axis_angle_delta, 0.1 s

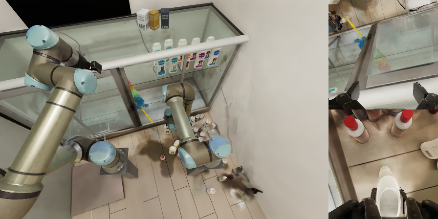R 436 -76 222, 0 0 -100, -100 3 0, 38. L 377 355 1097, 45 -1 -89, 2 100 -1, 88. Camera -197 1 1631, 52 -3 -86, -5 -100 1

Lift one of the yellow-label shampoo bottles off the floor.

right position: 0.2 0.1 0.5; rotation: 0.21 -0.50 -0.84 0.2; gripper: 0.0
